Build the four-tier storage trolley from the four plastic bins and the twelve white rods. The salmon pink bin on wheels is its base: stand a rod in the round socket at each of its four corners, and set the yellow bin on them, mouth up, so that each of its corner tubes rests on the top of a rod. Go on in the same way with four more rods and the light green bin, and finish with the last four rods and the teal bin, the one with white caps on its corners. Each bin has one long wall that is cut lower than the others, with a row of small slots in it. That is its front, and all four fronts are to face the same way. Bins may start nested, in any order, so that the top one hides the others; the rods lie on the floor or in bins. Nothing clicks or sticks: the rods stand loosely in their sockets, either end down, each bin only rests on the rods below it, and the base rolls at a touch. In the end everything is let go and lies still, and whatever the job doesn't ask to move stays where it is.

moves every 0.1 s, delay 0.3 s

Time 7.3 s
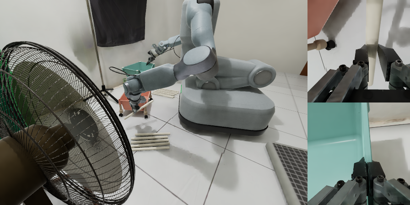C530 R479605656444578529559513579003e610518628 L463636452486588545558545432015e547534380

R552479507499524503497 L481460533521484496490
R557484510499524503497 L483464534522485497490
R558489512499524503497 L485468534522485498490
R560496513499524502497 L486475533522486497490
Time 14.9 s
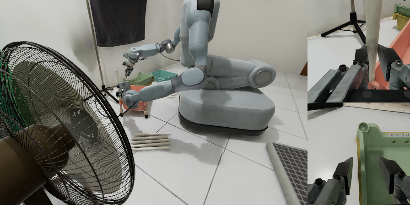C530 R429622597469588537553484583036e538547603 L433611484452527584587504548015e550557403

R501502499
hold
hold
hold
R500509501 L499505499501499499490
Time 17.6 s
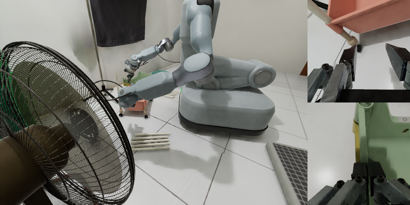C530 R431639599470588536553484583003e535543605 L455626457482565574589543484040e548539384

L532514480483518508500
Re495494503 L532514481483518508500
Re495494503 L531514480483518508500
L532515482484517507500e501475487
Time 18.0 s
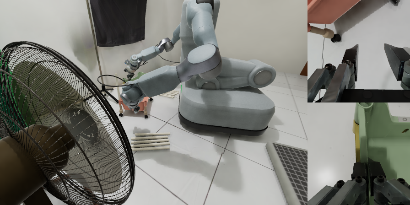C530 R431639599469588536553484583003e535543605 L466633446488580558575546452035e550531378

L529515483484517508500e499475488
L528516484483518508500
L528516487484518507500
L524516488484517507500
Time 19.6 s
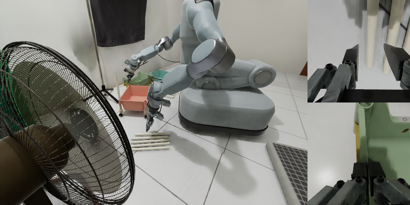C530 R431639598469588536553484583003e533540607 L488655426473596500503501400035e555526375

hold
hold
hold
R501496502 L500508499500499500500
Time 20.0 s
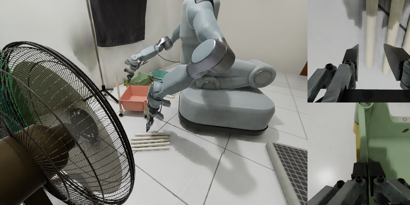C530 R431639598469588536553484583003e533540607 L488656426474596500503500400035e555526375

R502493503 L498517497
R503487504 L498520499
R504482505 L499518498
R501474503 L500515500
R498468502 L500513499
R495458500 L499507500500499500494
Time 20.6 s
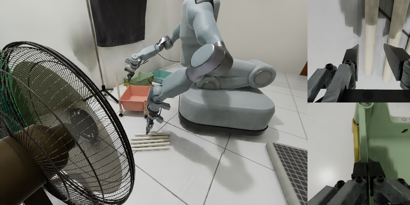C530 R432636599470588535553485583003e534539609 L488661425474596499503500400035e555530377

R494451498 L499503500500499500494
R503460503 L498501501501500501474
R514473509501498501497 L499500501501500501477
R538486521502494500497e534479534 L500500500500500500485
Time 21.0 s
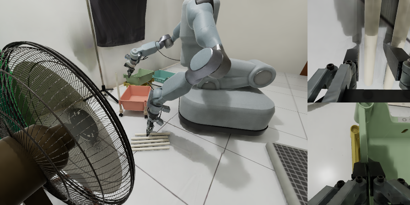C530 R433624599470589536553484583003e536536613 L488666425474597499504500400032e555533379

R553489525502490500497e549471543 L501500500500500500493
R562493528503488500497 L500500501500500500493
R562496524502487500497 L500500501500500500493
R563498524501487499497
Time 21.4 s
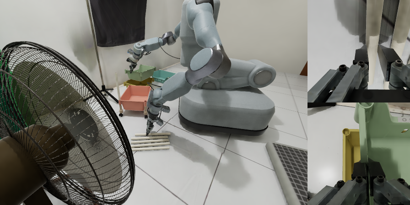C530 R442614604467588534549485586003e545529623 L488666425473596499504500400015e555533379

R564499526502488499497
R564500527502488499497
R564501526502488499497
R564501529502486499497
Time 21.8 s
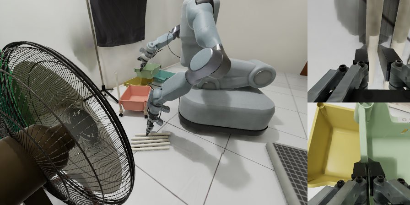C530 R466613615462588529534484593003e569513637 L488666425473596499504500400015e555533379

R564502529502484499497
R565502531502482499497
R565502531502480499497
R565502534502478498497
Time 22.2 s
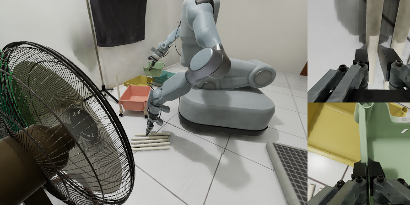C530 R488613625457587523518483597003e587493641 L488666425473596499504500400015e555533379

R565502537502476498497
R564501540502476498497e496467494
R565500541503477499497e491477496
R561500540503477499497
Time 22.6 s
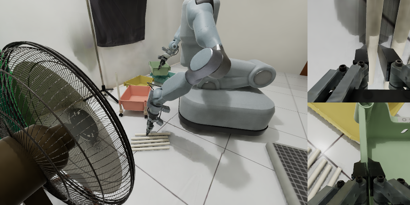C530 R516614636451587507483483597003e597469638 L488666425473596499504500400015e555533379

R558500537502477498497
R548502534502478499497
R539503531502480500497
R527507522502484500497
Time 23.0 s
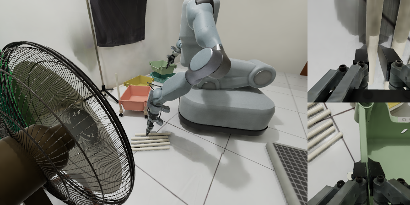C530 R540613647452587489450483585003e596462637 L488666425473596499504500400015e555533379

R520509518502487499497
R508515510501494500497
R501519507
R498523504
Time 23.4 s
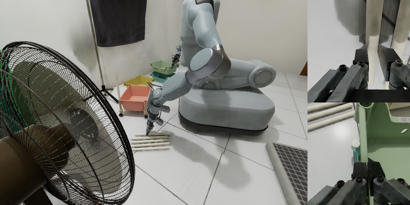C530 R555615655458588477428483568003e594466638 L488666425473596499504500400015e555533379

R499525504
R499525505
R499527502
R500525501
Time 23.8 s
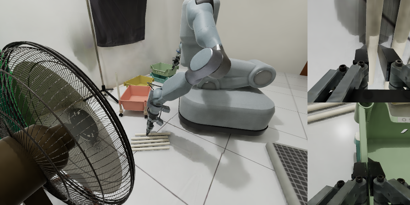C530 R556623657458588476426483565003e594474640 L488666425473596499504500400015e555533379

R500500500500500500497
R500500500
R500499503
R497504503
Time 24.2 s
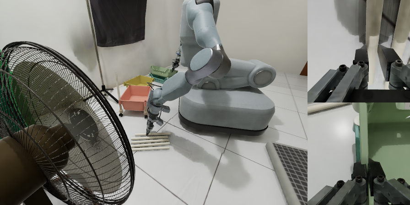C530 R557629658458588477426482565003e593480640 L488666425473596499504500400015e555533379

R498499502
R498499503
R498499503
R498499502
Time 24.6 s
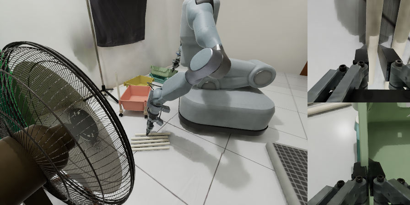C530 R557629658459588475426484565003e593481640 L488666425473596499504500400015e555533379

R498499501
hold
hold
hold
hold
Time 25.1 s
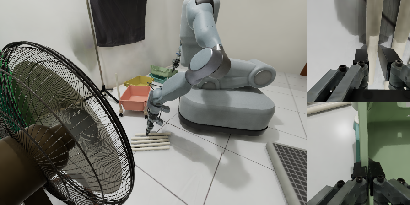C530 R557629658458588476426483565003e593480640 L488666425473596499504500400015e555533379

hold
R499503500506503496497
R498505500510505492497
R495504493509504493497
R493505490507503494497
R494505492506503494497
R495503495504501496497
R496503496503500497497
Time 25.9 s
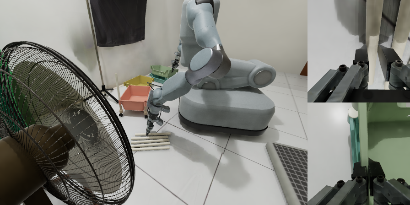C530 R557631659466594490428481567003e594475640 L488666425473596499504500400015e555533379

R498506498504500496497
R497506498505500495497
R496505497504500497497
R496505495
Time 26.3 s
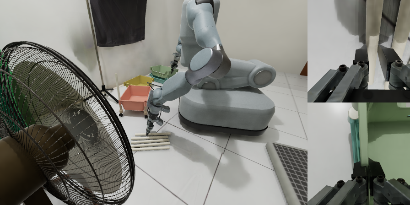C530 R555633658472596497428482567003e594473640 L488666425473596499504500400015e555533379

R499507497501500499497
R500507499
R499507499
R499508500
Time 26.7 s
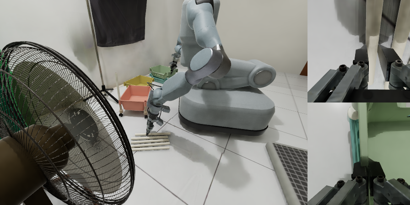C530 R554634657476597501427481566003e594474640 L488666425473596499504500400015e555533379

R500507501
R501507501
R501508501
R501506501
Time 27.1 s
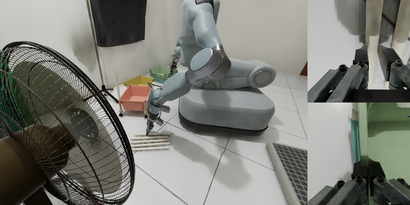C530 R554637656476597501427481566003e594477640 L488666425473596499504500400015e555533379

R502503501
R502502501
R502502500
R502501500
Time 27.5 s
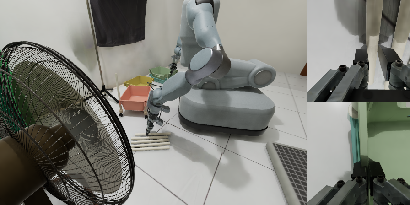C530 R553639657476597501427481566003e593478640 L488666425473596499504500400015e555533379

R502501500
R502501500
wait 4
R500501500501500499515 L500489503504497499490
R500502500501500499515 L500477506508494498490
R498499498499500500526 L496466515514490496490
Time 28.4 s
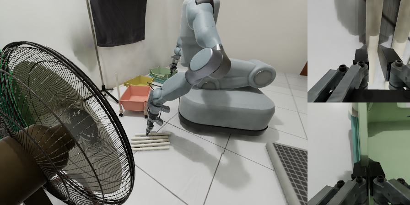C530 R554639657476597501427481566003e593479640 L488666425473596499504500400015e555532378

R499497497499500500518 L496461525519487495490
R501486496500500500511 L495458533520486495490
R500475494 L497458537520485495490
R495466486498508501500 L498458542521485495490
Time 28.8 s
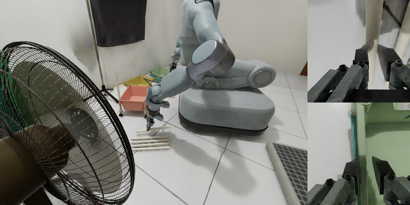C530 R554639657477597502427481566024e593478640 L489657430479597512516516403015e555526374

R489461476496516502500 L499459541520486495490
R487470462494520502500 L500460542520486495490
R487481452493521501500 L501460542521486495490
R492498437492521499500 L502462540521486495490
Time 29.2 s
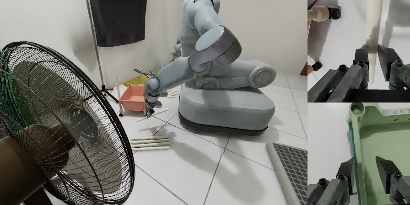C530 R553628655476597504434481572030e595469639 L489640445482591536539541417015e556517370

R496509431493521498500 L502464537520486495490
R499519424493519496500 L504467534520486494490
R501522424493517495500 L504469531521486494490
R499525426493517494500 L505472526521486494490
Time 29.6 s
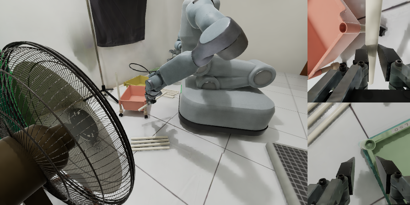C530 R549623638476597505461486591030e596464637 L489624463479578559558558443015e559512369

R499527429494517493500 L505475523521486494490
R494527430495517491500 L505479519521486494490
R491527431495518490500 L505483514521486494490
R482527436495519490500 L504490509520485493490
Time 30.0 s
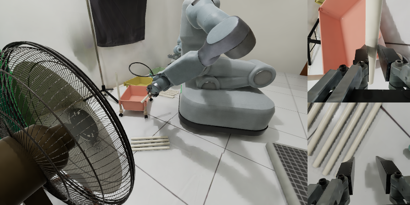C530 R549633610485599503487495599030e593479640 L491611475471560575572565476015e565512369

R480527442496520488500e484577484 L504495507520485493490
R477527455498520488500e484572478 L504505504518488494490
R480527462498520488500 L503513501515490494490
R485526479500513492500 L499510498507494497490
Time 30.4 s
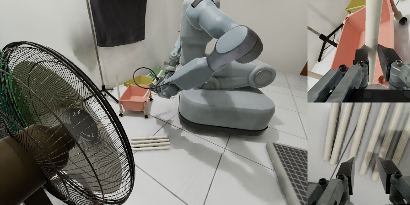C530 R546644584502600499516500599030e586505639 L492604482459537583579560512015e574518373

R486525489501506497500 L499505498
R496515497 L498500499
R499505498 L498500499
L498500499
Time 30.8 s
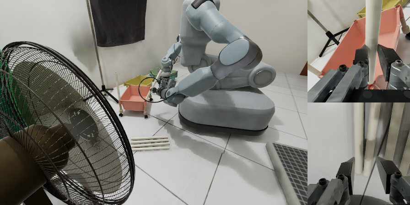C530 R539654571515599496537498593030e580527631 L494607483452526584580552530015e581525378

L498500499
hold
hold
hold
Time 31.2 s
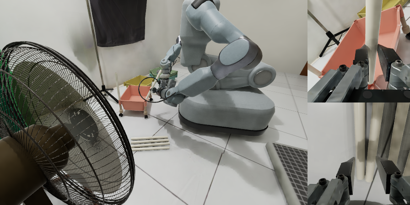C530 R538657570516599496538497592030e578531629 L494606482452526584580552530015e581525378

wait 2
R496508496499502501495 L494504498
R493516493498504501495 L489508495
R496519496 L492508496
R500519501 L498507499
R501516502 L502506501
R503514501 L503505501e494500498
R502508501 L504504502501500498490e493498497
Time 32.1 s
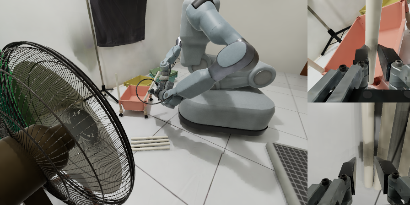C530 R536662568515599494541500591026e577534627 L490609481451526583580553530015e579527379

R502504501 L504503502
R501502501500499500480 L501501501503498494490
R501501500500499500480 L499501499505497490490
R502500499500500500486 L498501499506497487490
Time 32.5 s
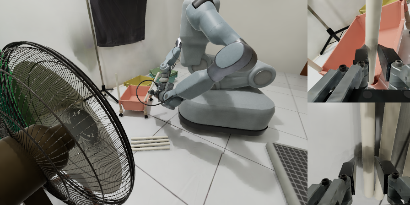C530 R536666568515599494542499591026e577536625 L490610481451526583580551531015e578527378

R501500499500500500492 L495500498507497486490
R501500500500500500492 L493501497508497486490
R501500500500500500492 L493502496507497487490
L495503496505497490490
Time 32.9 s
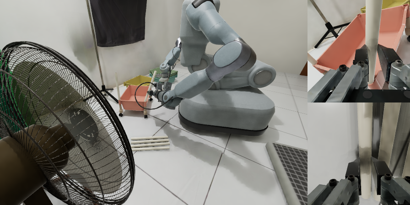C530 R536667569515599494541499591015e577536625 L489610480451526583585536539015e575527377

L496503497504498492490
L497504498504498492490
L496504497504498492490e502505503
Re495498502 L496504497504498492490e504506504
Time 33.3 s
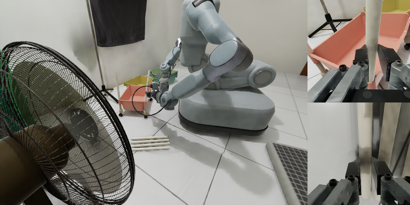C530 R536667568515599494541499591015e577536625 L485610479451527583587518546015e572527376

Re495498502 L496502497503498495490
L499501499
hold
hold
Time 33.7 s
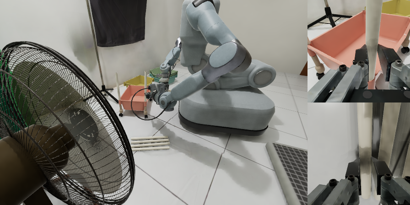C530 R537667568515599494541499591015e577536626 L483611478452527583587505549015e572528377

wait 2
R495489502 L499506500
R491477503 L498511499501499498490
R473466508499499506490 L499510499501499498514
R459461510498498511490 L501507500500500499506
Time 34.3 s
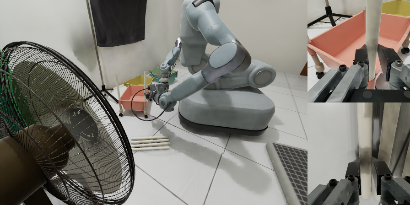C530 R537666568515599494542499591015e576535626 L483612478452527583587504549015e572529378

R447461512497497519490 L501503500500501500524e507505505
R441463509496497525490 L502501500500501500518e508505505
R440466506495498527490 L501500496500499500514
R439469503495498526490 L503500495
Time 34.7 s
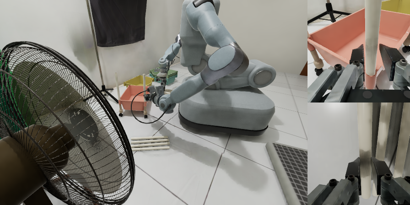C530 R525653572504600493540505592015e577527631 L483615478452527583587503550024e572531379

R437471500495499526490e511497501 L507492489
R436472498496500526490e510506497 L509484482
R438473495496501526490 L507465480501499497500e508464482
R437473492496501526490 L505449482503498495500e507452479
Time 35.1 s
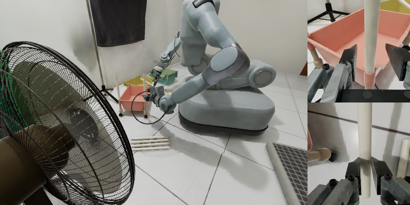C530 R498640575466593486531525592015e582518635 L483614476451527583587502550040e574530379

R439471490496502526490 L502440486503499497500
R440469489497503526490 L502444488502500497500
R445468488497503525490 L502452490502500497500e507458491
R449468487498502525490 L503459491e520473499
